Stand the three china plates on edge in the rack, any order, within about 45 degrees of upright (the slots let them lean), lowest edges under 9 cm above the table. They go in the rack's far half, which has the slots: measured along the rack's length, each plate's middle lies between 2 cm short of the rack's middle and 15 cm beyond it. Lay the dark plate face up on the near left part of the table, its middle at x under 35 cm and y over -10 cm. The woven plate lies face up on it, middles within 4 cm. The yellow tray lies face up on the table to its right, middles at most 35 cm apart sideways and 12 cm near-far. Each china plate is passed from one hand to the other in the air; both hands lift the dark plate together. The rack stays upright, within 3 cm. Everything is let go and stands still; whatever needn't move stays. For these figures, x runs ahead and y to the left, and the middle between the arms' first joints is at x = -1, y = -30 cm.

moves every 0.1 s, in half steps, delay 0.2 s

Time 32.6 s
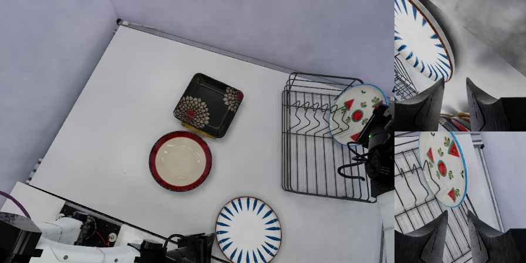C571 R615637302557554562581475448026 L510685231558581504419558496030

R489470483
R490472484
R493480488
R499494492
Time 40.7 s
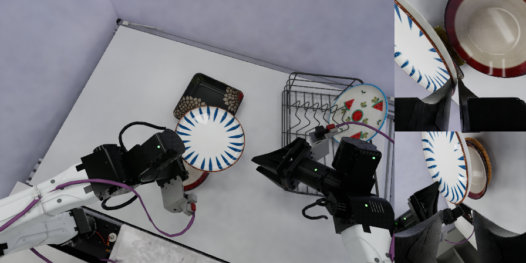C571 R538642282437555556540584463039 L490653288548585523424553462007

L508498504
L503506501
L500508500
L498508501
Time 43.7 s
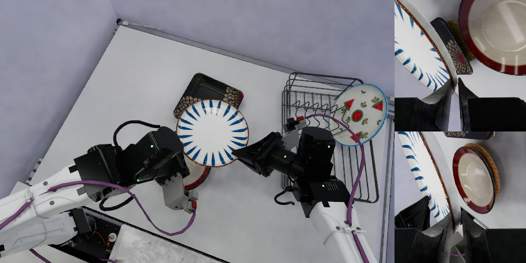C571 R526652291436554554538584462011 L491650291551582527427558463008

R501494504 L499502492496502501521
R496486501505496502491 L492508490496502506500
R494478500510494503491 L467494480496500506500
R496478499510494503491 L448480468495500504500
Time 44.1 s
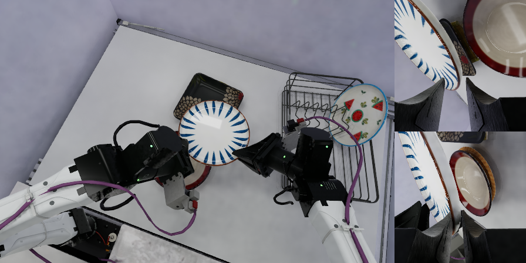C571 R527655291438557555538582458011 L493649291553580527428560464029

R509470518512498493491 L436476464490494502500
R521466535517500483491 L431480463485488499500
R536458551521504475491 L440506471475478501500
R547454566524506468491 L449530478464468500500
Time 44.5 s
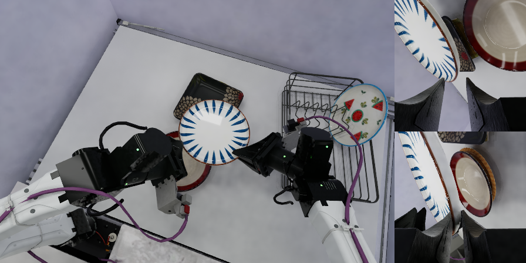C571 R527654292438556555539583459011 L489644288556578527430562464030

R561460567520510463491 L456544484457460499500
R570470564516512458491 L457546488454454498500
R578472561513514455491 L459546487452452496500
R583470559514516450491 L460546485451452494500
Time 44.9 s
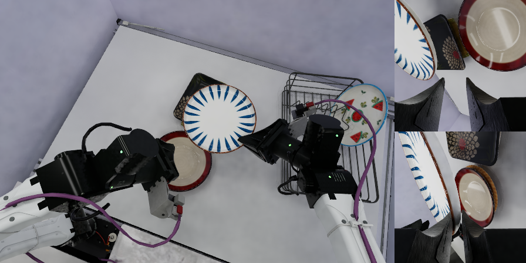C571 R532647300445555563548582469011 L485643285557578524438561450030

R566478542509512461491 L465544485461464497500
R572474540511514460491 L465544485461464499500
R578470538509514456491 L466542483461464497500
R571472536507512461491 L469538484465468498500
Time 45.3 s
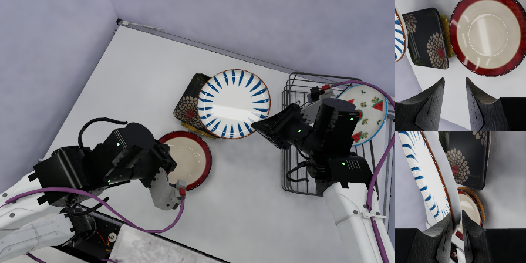C571 R540643308459559569560575472011 L482645285558579522452554431030

R583460540509514456491 L467540485463466499500
R588456538511516453491 L469540484461466497500
R581462530508514457491 L471538485465468498500
R587458528507516455491 L469540484463466497500
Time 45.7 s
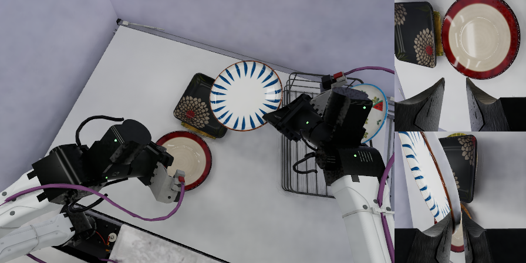C571 R549638314472562573572564473011 L480647285559579519466545417030

R594454523506518451491 L470540481461466497500
R586458520503516456491 L471534485464468496500
R594452517504518454491 L474534486464466496500
R600448510503518450491 L472536482462466495500
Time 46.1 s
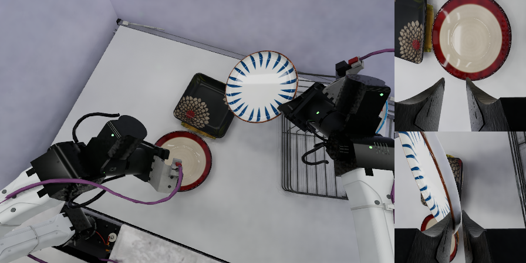C571 R558633318487563576581551472011 L477649284559579517481535408030

R590454507501518455491 L475534484466470495500
R595448504502518452491 L476532486464466494500
R599444498499520451491 L477532485463466492500
R592450494499520456491 L482530485468468493500
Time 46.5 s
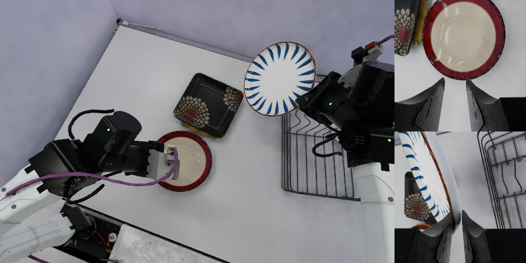C571 R568627320501563578588537469011 L475651284560579515494523403030

R599444491497522452491 L480532486465466492500
R603442486497522450491 L482530485462464490500
R592450483496520455491 L483526489468470493500
R598454481495522453491 L481528488465466492500
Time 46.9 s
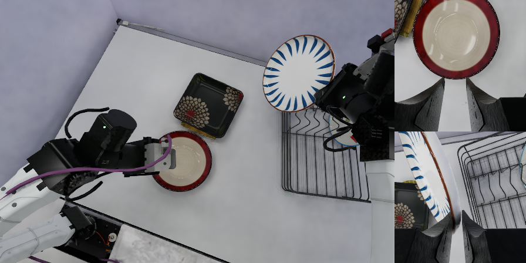C571 R577621321514562577591521466011 L473653283561578514510510401030

R604458475492524450491 L482528485462464490500
R608468475492526448491 L477532485457458488500
R614474475491528446491 L477532485455456487500
R615486471490530444491 L479532484454456485500
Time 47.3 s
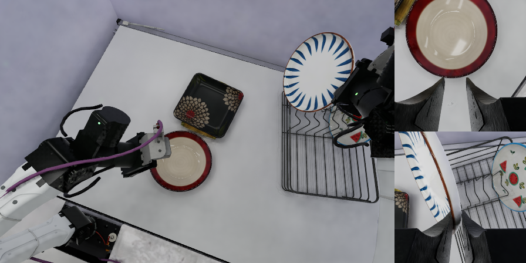C571 R587618320528560574592504462011 L471655283563577513526496403030

R615494471490530444491 L481530483452456486500
R614500467488532445491 L481530483452456486500
R610488458490532444491 L483528483452456486500
R589458463500528453491 L483528483454456485500
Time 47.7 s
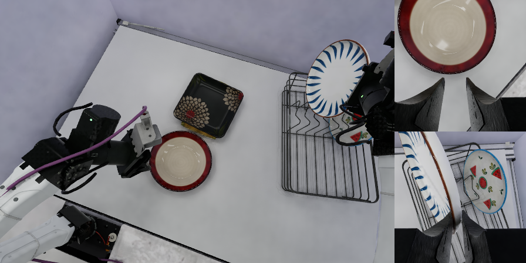C571 R597622318542560568589486457011 L468658283565575513542479412030

R566440471508522463491 L483528483454454485500
R546424475513518472491 L483528483453454483500
R537422478515518477491 L481528483453454483500
R533428475514518480491 L484528485451456484500
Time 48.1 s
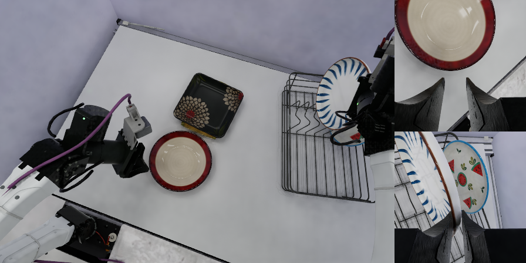C571 R606628316554558561584470455010 L465661282568572514559459430030

R532432471512518481491 L484526485451456484500
R528436473511516483491 L486526484453458483500
R524448478510514486491 L483526483453456483500
R520472486505512492491 L485526482453456483500
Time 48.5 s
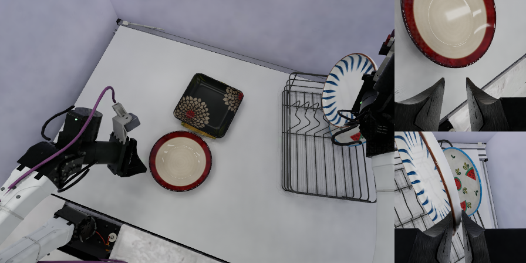C571 R607622315558553562582467452010 L462663282570570516568443454030

R515498494499508496491 L486524484453456483500
R509516501496504499491 L486524484453456483500
R501520504 L486526484451456484500
R498520505 L483526483451456482500
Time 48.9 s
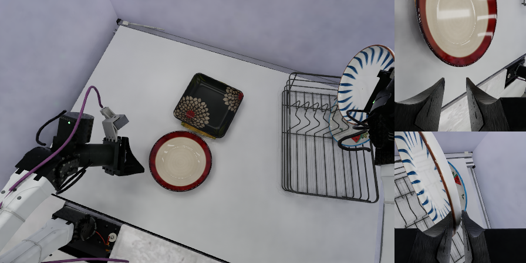C571 R610616312563547561577466446010 L460666281571568519570432479030

R496520506494498502491 L486526484453456481500
R498520505 L490528484455460482500
R498518505 L494528485458464484500
R498518505 L500522487468474488500
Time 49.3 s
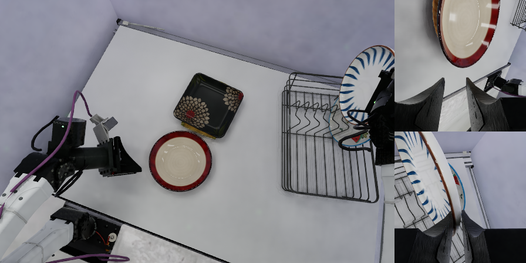C571 R610616312564547561577466446010 L457669281572566522566426507030

R498516505 L503522490475482490500
R497510503 L507522491480488492500
R496504501 L511524490483490494500
R496498499 L511528490483490495500
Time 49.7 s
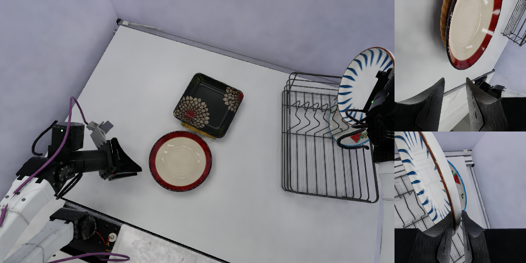C571 R611619313563549560577465447010 L457670281573565523562424520030

R497494499 L511528490483492495500
R498494501 L507526489485494499500
R498494501 L503522490487494500500
R498494501 L500522487487496500500
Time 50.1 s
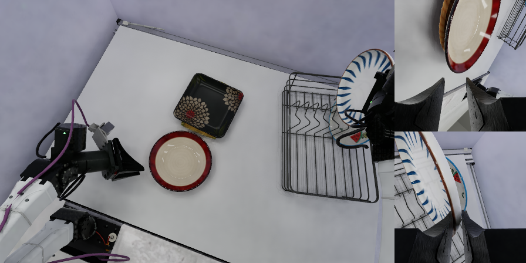C571 R610619313563549560577465447010 L459671282573563524559423524030

R498494501 L497524486488496502500
R498494501 L496524484488496502500
R498494501 L496524484486498503500
R500492500 L495522487488498502500
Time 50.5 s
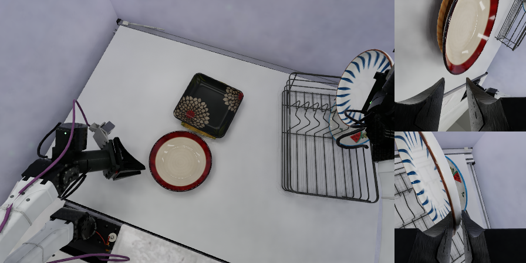C571 R610619313563550560578465448010 L459671282574563524558422525030

R500494500 L497514492492498503500
R500494500 L497508492
R500494500 L497504497
R500494500
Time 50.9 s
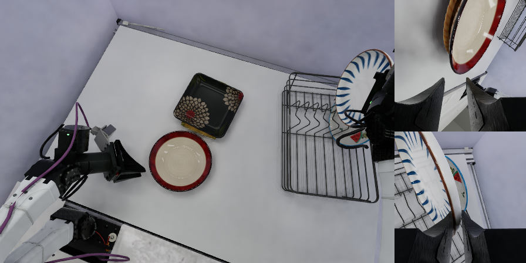C571 R610619313563550560578465448010 L459674280573564522558424529030

R500494500
R500494500
R500494500
R500496500
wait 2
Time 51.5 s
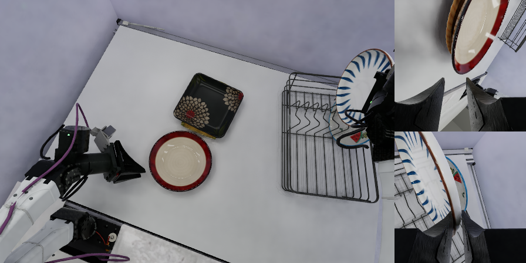C571 R610619313563549560578465448010 L459674280573565522559425530030

hold
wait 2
R499518498495502491491 L510516509503500503500
R499538498489506483491 L518534519507500506500
R501558497489506483491 L518532519506500504500
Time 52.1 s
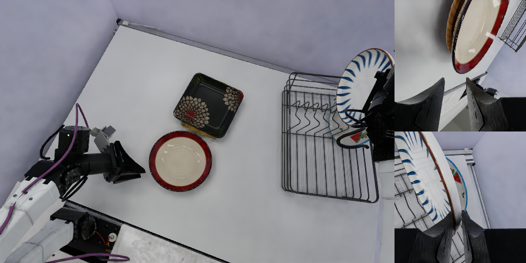C571 R610619313563549560578465448010 L459674280572565522559425530030

R498572494488506485491 L513524517
R499548492494504489491 L504508518506496500500
R504512492501506491491 L506500515506498500500
R504484494507506491491 L503502509
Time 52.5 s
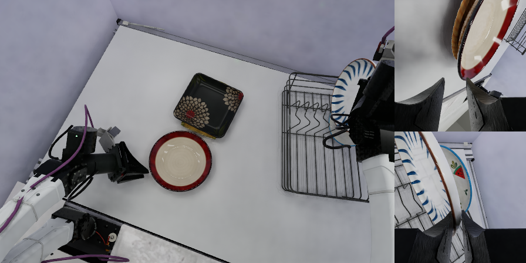C571 R610629313565551556576458451010 L460678281571567521561426529030

R504480494508506493491 L505502507
R501484491506504493491 L508506510503498497500
R500488489502504495491 L514510514
R500504487502504495491 L516512513504498499500
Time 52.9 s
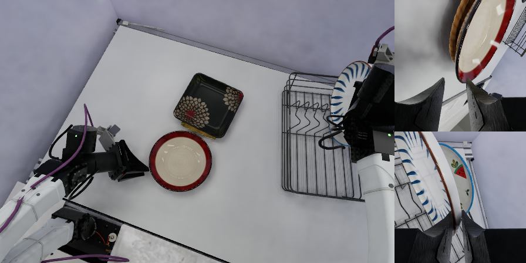C571 R610630314566549556575457450010 L461678282571567523561426527030

R498520490 L518512515
R498536494 L520512514
R498542501498500501491 L522516513
R495534504498500507491 L521522510500498500490
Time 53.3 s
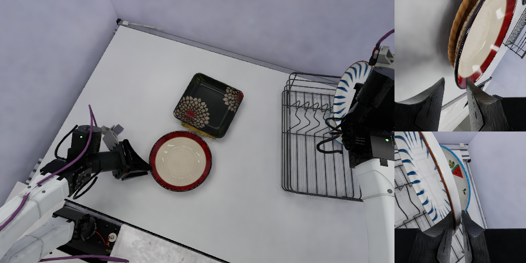C571 R610630312568546556573456448010 L463680283571566524561425526030

R493524505500500513491 L519522506498498501490
R489522506503500514491 L513514506498498501492
R488528507502498516491 L507506506
R488542507500498517491 L503500508502498499480
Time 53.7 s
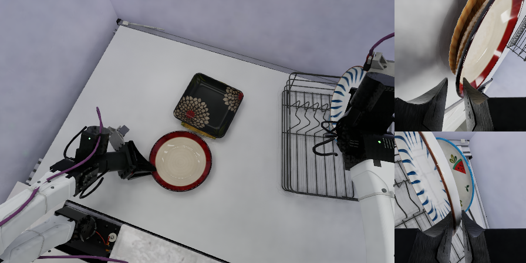C571 R610633312568547556573457447010 L466684283571567522561426528020

R487556505499496515491 L501500504502500499480
R492574503497498516491 L501502502500500500488
R496586501497498516491 L499504498500500500493
R501582502499498515491 L500476500500500500493
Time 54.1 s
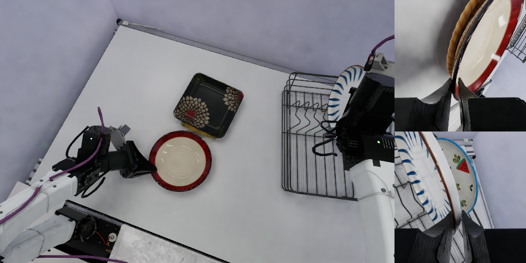C571 R609637312567549556574460447010 L467684284571566524561425527008

R507572508504498516491 L500448500500502500493
R512566509506498517491 L505418502
R514562510506498515491 L514392508
R512556509503498514491 L522394513506504493493
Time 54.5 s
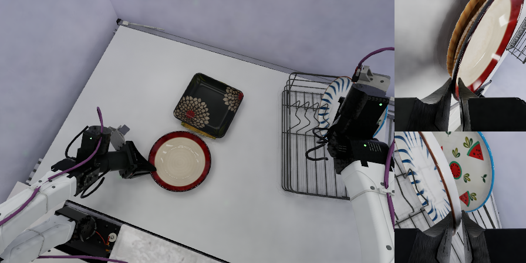C571 R608645311565552556576461448010 L466683284569568523562427530008

R505546509502498512491 L540386522510506488493
R502538510502498512491 L554386525510508486493
R499536509500498511491 L557390528509506484493
R500536506498498511491 L571390538512506481493
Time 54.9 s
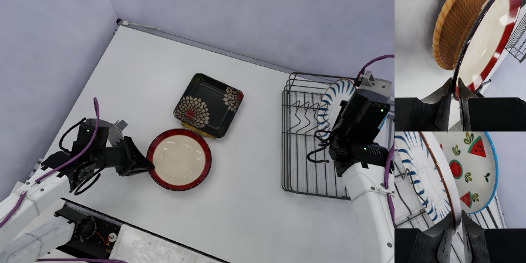C571 R610648311563552557577464447010 L467673284566572521566431530008

R501538504497498510491 L580398545512504481493
R501538504497498510491 L587402547512504481493
R501536502496500508517 L595398550514504480493
R499532503496500506517 L597394554515504477493
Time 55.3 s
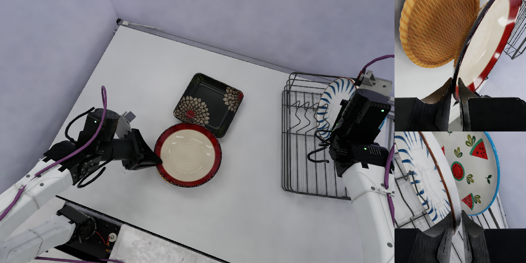C571 R610649312562552558578466447010 L476666288567572519567431528008

R499526503495500504515 L600388557516504475493
R495536493487498505500 L577400548516502475493
R492540490484496504500 L554414536517500477493
R473522474485496506500 L535424526515500477493
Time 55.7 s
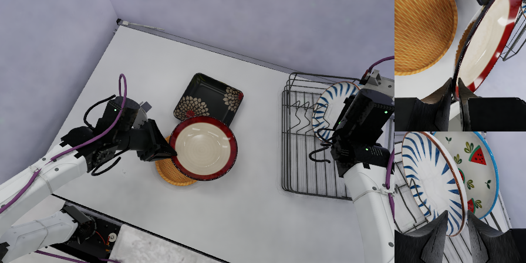C571 R611647313563550560577470444026 L486661292567572518567430526008

R455504459485496506500 L530428523515500477493
R440494445485496512500 L529426521517502477493
R423484436487494516500 L529426521517502477493
R412476439489492528514 L528428519517504477493
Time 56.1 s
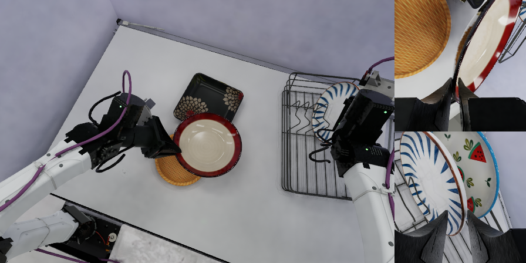C571 R610649311562552558577470445026 L488660293567572519566430527008

R414472440493494534514 L525436516516504479493
R417478441492494543511 L520452508511504483493
R414478446494494549500 L510470498507504489493
R408472453495492551500 L504484494502504495493
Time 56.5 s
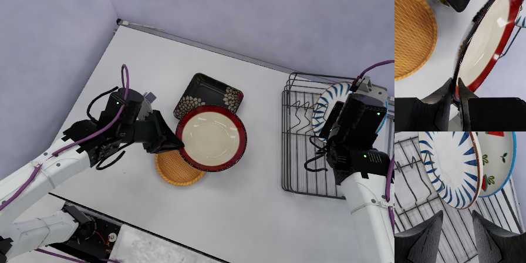C571 R598649305552563558583479448039 L491653297572566523561424523008

R405466456498492554500 L501494496
R403462457498492554500
R402462455499492556500 L498504501
R402462453499492556500 L498504501
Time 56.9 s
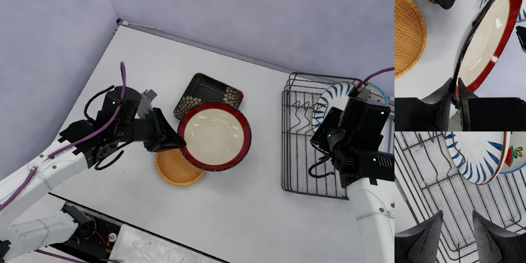C571 R589650301536574557587496450040 L492651296574563523559422521008

R402462453499490556500 L498506501
R402460453499490556500 L498506501
R402460455499490556500 L498506501
R404462454499490556500 L498506501
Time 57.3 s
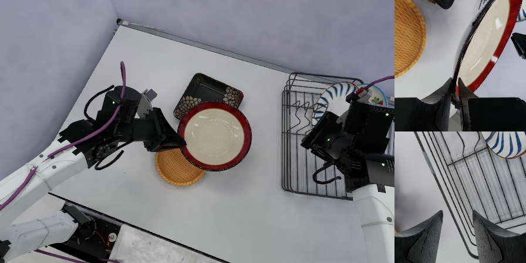C571 R575649297511582556585521452040 L492651296575563523559422521008

R406462452499490556500 L498506501
R405466450497490556500 L497508499
R405474445495490557500 L497508499
R405480443493490556500 L497508499
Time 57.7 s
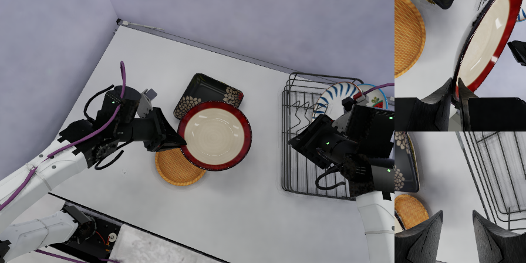C571 R564645294488581557578543455040 L492650296575562523559422521008

R405482443493490556500 L497508499
R428480456496492542500 L498506501
R431476462499492539500 L498506501
R435472468502492535500 L498506501
